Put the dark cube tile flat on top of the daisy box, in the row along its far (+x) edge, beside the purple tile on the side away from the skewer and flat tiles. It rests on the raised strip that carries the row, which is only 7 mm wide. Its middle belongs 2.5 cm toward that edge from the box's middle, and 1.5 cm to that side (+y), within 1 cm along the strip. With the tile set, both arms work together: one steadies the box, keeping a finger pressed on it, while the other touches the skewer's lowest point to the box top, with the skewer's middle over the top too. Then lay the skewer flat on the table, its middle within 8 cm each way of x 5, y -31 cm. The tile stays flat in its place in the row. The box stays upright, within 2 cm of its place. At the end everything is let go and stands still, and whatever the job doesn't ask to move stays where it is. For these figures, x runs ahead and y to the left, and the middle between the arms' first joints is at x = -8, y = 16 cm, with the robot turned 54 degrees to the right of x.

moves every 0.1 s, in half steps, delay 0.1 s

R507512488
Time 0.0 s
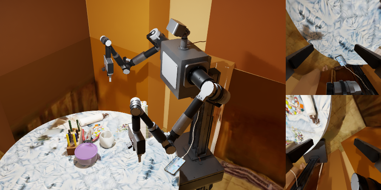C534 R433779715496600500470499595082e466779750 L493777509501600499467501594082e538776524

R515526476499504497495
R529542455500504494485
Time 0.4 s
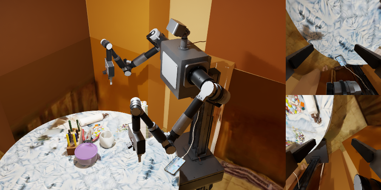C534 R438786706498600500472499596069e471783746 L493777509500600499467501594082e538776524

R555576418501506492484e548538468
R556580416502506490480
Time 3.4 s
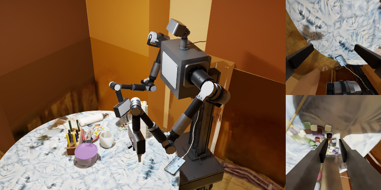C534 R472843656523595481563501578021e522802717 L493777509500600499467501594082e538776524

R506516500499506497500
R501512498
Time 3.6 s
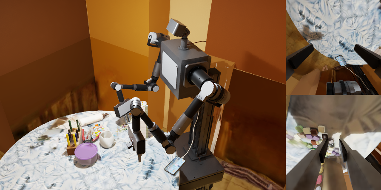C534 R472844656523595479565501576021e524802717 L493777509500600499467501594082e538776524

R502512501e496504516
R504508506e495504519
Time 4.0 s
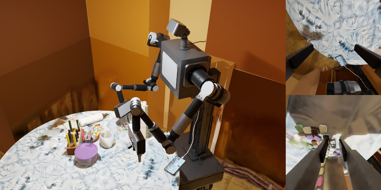C534 R472845656523595479565502576021e524802720 L493777509500600499467501594082e538776524

R510502525
R513502524
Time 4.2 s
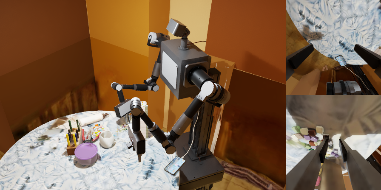C534 R473845658523595479565502576021e525803721 L493777509500600499467501594082e538776524

R511502521
R504496512503500503500
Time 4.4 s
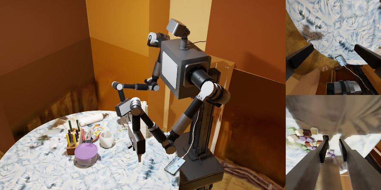C534 R474845660523595479565502576021e526803722 L493777509500600499467501594082e538776524

R500490506504500506500
R494492498515500516500
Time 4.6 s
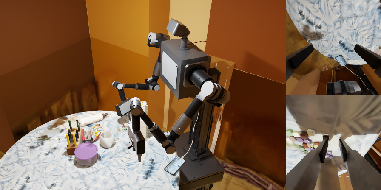C534 R475845661521596480565501576021e527803723 L493777509500600499467501594082e538776524

R486494491524500528500
R486496486523498530500
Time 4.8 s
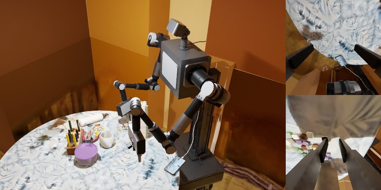C534 R473845662511599490565500576021e527803723 L493777509500600499467501594082e538776524

R486502486522498527500
R493502491512500513500
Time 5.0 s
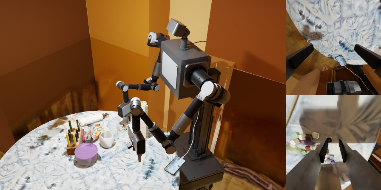C534 R472845661503600497565500576021e526803722 L493777509500600499467501594082e538776524

R499498496
hold
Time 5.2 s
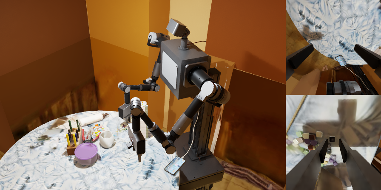C534 R472844660500600499565501576021e526803721 L493777509500600499467501594082e538776524

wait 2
R496506499
R494510498500498500500
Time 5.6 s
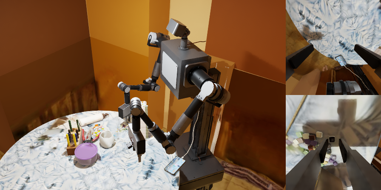C534 R472845660500600500565500576021e526803721 L493777509500600499467501594082e538776524

R498512499
R500512500
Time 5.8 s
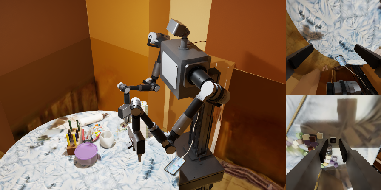C534 R471846659500600500565500576021e526803721 L493777509500600499467501594082e538776524

R500510500
R500506500
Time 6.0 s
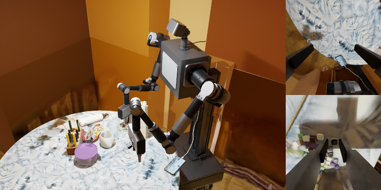C534 R470846659499600499565501576021e526803721 L493777509500600499467501594082e538776524

R500502500500500500480
R500502500500500500480
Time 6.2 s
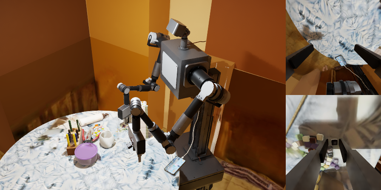C534 R471847660500600500565500576016e526803721 L493777509500600499467501594082e538776524

R503502497497500501491
R506498502500500500491
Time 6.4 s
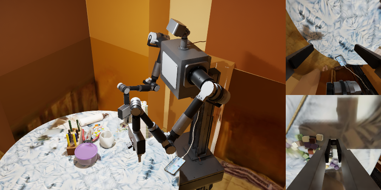C534 R470847659499600499564501576010e526803721 L493777509500600499467501594082e538776524

R502500501500500500491
hold
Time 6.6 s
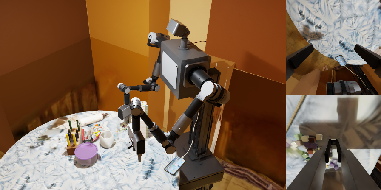C534 R471847660499600499564501576010e526803721 L493777509500600499467501594082e538776524

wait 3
R500492500
R499484502
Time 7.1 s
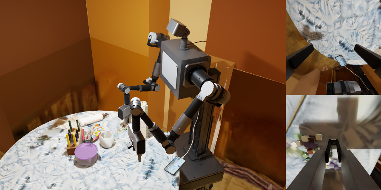C534 R471847660499600499564501576010e526803721 L493777509500600499467501594082e538776524

R496468501500494500491
R494458500500488500491
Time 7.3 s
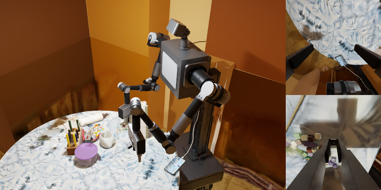C534 R471844660500600500563500578010e525803721 L493777509500600499467501594082e538776524

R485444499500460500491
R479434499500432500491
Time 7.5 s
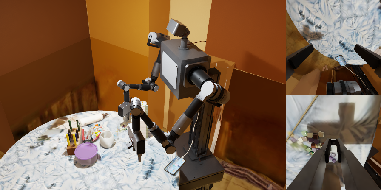C534 R471838660501600500551500586010e520802721 L493777509500600499467501594082e538776524

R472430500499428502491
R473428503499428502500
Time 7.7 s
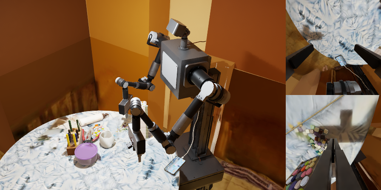C534 R468831660501600500526500597000e511801721 L493777509500600499467501594082e538776524

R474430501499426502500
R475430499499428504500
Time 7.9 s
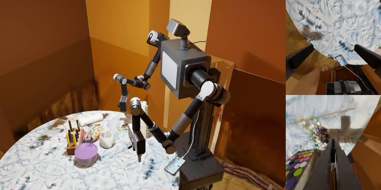C534 R466823660501600500497500600000e502799722 L493777509500600499467501594082e538776524

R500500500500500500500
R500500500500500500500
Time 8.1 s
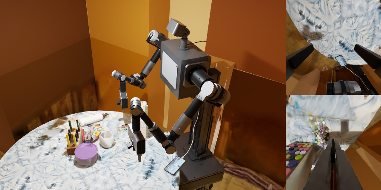C534 R464820660500600499488501599000e499798722 L493777509500600499467501594082e538776524

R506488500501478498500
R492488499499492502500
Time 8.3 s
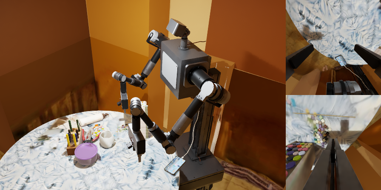C534 R466820660501600500485501599000e499798722 L493777509500600499467501594082e538776524

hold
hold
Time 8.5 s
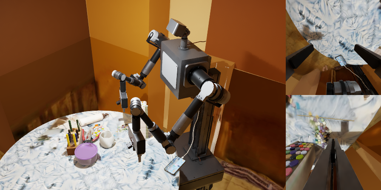C534 R465819660500600499483501599000e498797722 L493777509500600499467501594082e538776524

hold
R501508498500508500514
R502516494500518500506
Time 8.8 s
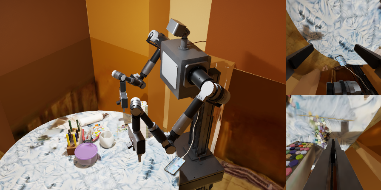C534 R465820660500600499484501599004e498798722 L493777509500600499467501594082e538776524

R507528492500530500500
R510536489500538500500
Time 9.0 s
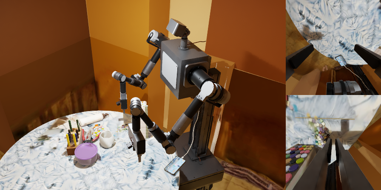C534 R465823659500600499496501600004e501799722 L493777509500600499467501594082e538776524

R513544488501544498510
R512550485501552498510
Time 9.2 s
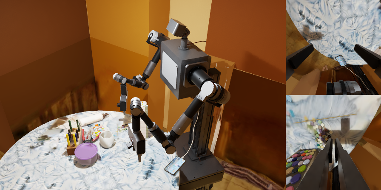C534 R466827658500600499513501599011e506800720 L493777509500600499467501594082e538776524

R514552484500552500509
R516550487500548500506
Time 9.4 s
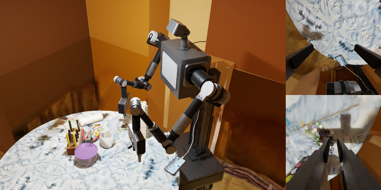C534 R467832656499600499533501594018e512801719 L493777509500600499467501594082e538776524

R512544490501526498500
R509538493
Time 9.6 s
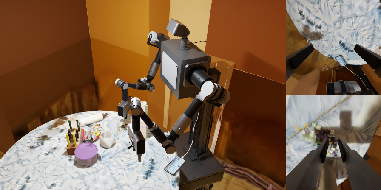C534 R468836655499600499543501590019e516801718 L493777509500600499467501594082e538776524

R503528497
R504522499
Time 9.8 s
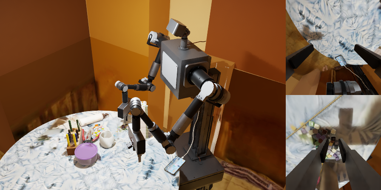C534 R468840654500600499544501590019e517802718 L493777509500600499467501594082e538776524

R503516499
R503510499
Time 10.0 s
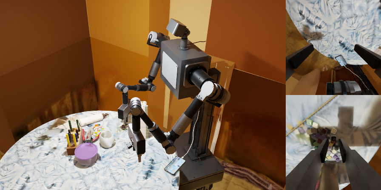C534 R469842654500600499544501590019e518802719 L493777509500600499467501594082e538776524

R502504501
hold
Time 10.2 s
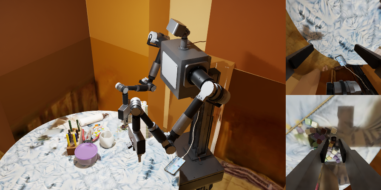C534 R469842654500600499544501590019e518802719 L493777509500600499467501594082e538776524

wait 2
R498506499500498500500
R498512499500496500500
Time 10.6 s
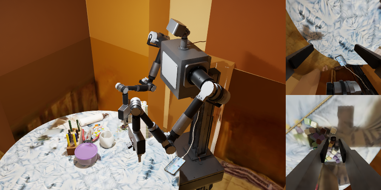C534 R469843654500600499544501590019e518802719 L493777509500600499467501594082e538776524

R497516501
R497516501500496500500
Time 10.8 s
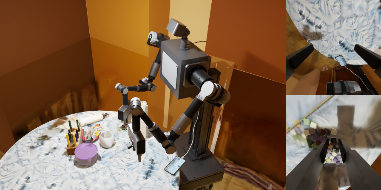C534 R468845654499600499543501590019e518802719 L493777509500600499467501594082e538776524

R499514502
R501512503
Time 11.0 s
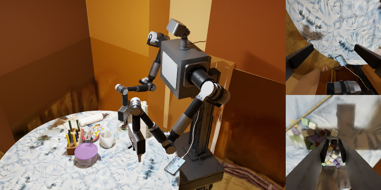C534 R468846654499600499542501591019e518802720 L493777509500600499467501594082e538776524

R502510501
R500506500
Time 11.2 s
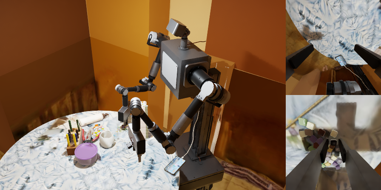C534 R468847654499600499541501591019e519802720 L493777509500600499467501594082e538776524

R500502500500500500481
R500502500500500500481
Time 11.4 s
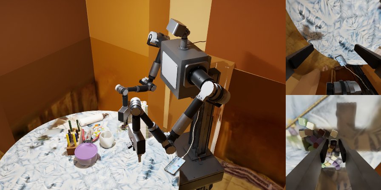C534 R468847654499600500541501591015e519802720 L493777509500600499467501594082e538776524

R509504499499502497491
R504498501500500500491
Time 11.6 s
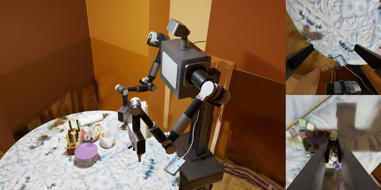C534 R468847654499600499541501591010e519802720 L493777509500600499467501594082e538776524

R501500503500500500491
hold
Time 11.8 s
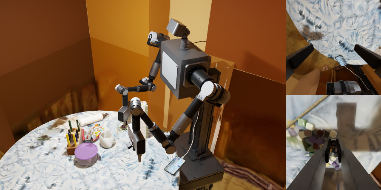C534 R468847655499600499541501591010e519802720 L493777509500600499467501594082e538776524

hold
hold
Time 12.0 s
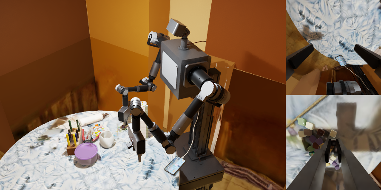C534 R468847655499600499541501591010e519802720 L493777509500600499467501594082e538776524

hold
R500488500
R500474500
R492452499500486500491
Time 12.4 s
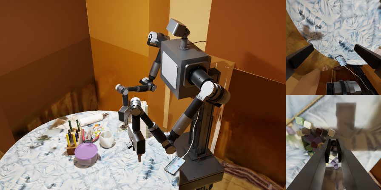C534 R469846655500600500541500591011e519802720 L493777509500600499467501594082e538776524

R485436499500472500491
R474420501499448502491
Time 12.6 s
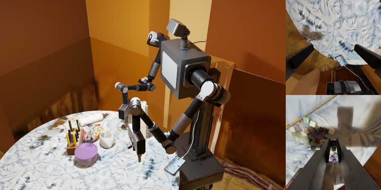C534 R468838655501600500532500595010e514801719 L493777509500600499467501594082e538776524

R467410503499426502491
R463406501499422504491
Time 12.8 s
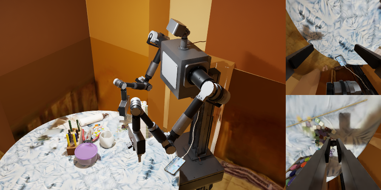C534 R465829656501600500504500600010e505799719 L493777509500600499467501594082e538776524

R466406500499424502491
R474408497499424502491
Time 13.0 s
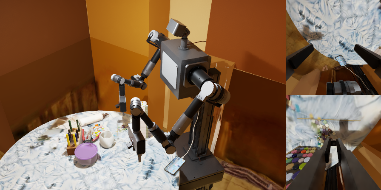C534 R463821656501600500481500598011e497796719 L493777509500600499467501594082e538776524

R479408492499424502491
R489412490499422502491
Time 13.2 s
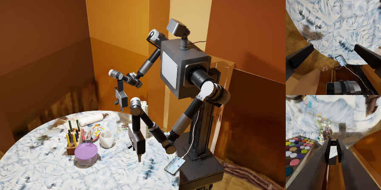C534 R461810655501600501447500585011e486791718 L493777509500600499467501594082e538776524

R495416485499422502491
R502416482499424502491
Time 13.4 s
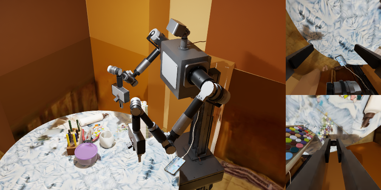C534 R460803654501600501429500571011e480787716 L493777509500600499467501594082e538776524

R506416479499424502491
R508418477499422502491
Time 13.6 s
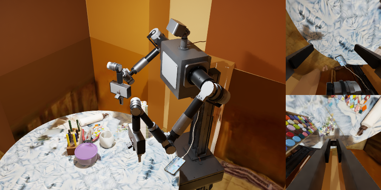C534 R461792652501600501408500540011e472780712 L493777509500600499467501594082e538776524

R510420478499422502491
R517430476499422502491
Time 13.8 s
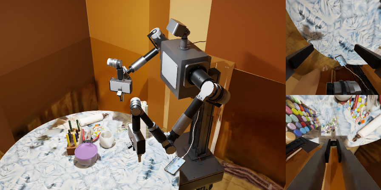C534 R462786650500600501402500519011e467775710 L493777509500600499467501594082e538776524

R525438473499422502491
R534450470500422500491
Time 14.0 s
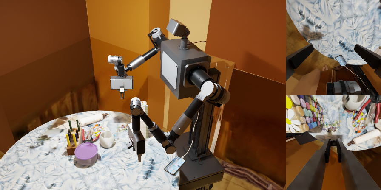C534 R465779647500600501401500488011e463769706 L493777509500600499467501594082e538776524

R541460468500424500491
R551474465499424502491
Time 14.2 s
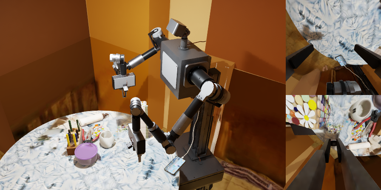C534 R469774644500600501408501460011e461764703 L493777509500600499467501594082e538776524

R558484464499422502491e511482457
R564494464500422500491e518490456
